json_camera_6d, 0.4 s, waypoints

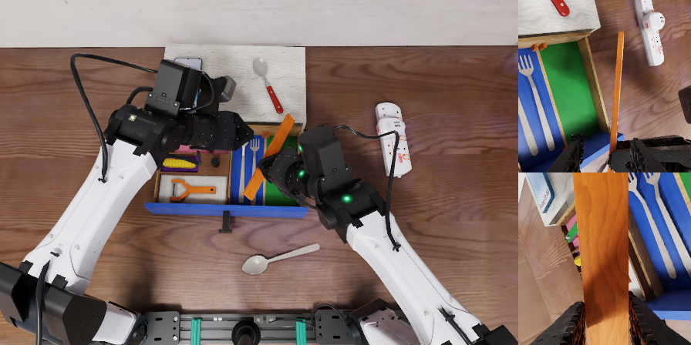R 18 -10 716, -58 -20 79, 59 57 58, 25. L -32 -74 681, 65 -1 76, 76 5 -65, 28. Camera 866, 1 -32 -95
{"right": {"position": [0.018, -0.010, 0.716], "rotation": [0.562, -0.799, 0.212, 0.589, 0.567, 0.576], "gripper": 0.025}, "left": {"position": [-0.032, -0.074, 0.681], "rotation": [0.036, -0.998, -0.042, 0.761, 0.055, -0.646], "gripper": 0.028}}

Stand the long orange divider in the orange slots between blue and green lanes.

{"right": {"position": [-0.005, -0.019, 0.695], "rotation": [0.461, -0.867, 0.190, 0.571, 0.454, 0.683], "gripper": 0.000}, "left": {"position": [-0.031, -0.075, 0.680], "rotation": [0.040, -0.998, -0.043, 0.756, 0.058, -0.651], "gripper": 0.029}}
